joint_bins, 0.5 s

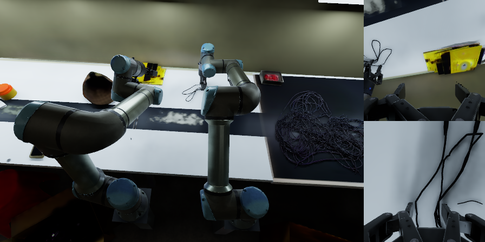R joints 94 -37 59 -113 -90 -93, 791 -72 11, 0 0 -100, -99 -13 0, 54. L joints 79 -84 115 -165 -93 4, 647 254 258, 66 -18 -73, 26 97 0, 88. Camera -199 31 1067, 55 1 -84, 6 -100 2

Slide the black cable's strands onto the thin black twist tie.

128 128 128 128 127 128 144 128 128 128 128 128 128 255
